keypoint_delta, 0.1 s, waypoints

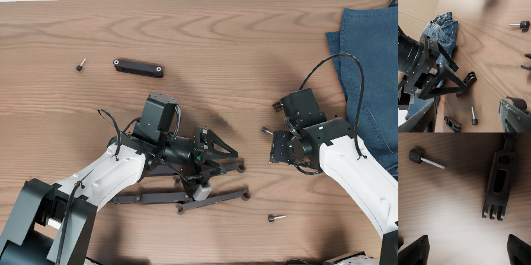R 189 839 250, -2 98 20, 98 6 -17, 62. L 42 776 213, 92 37 -12, -39 83 -40, 52. Camera 907, -2 94 34, 100 2 0

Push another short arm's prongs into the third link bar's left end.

R509500499515502511512496494 L500500500502496500498504497
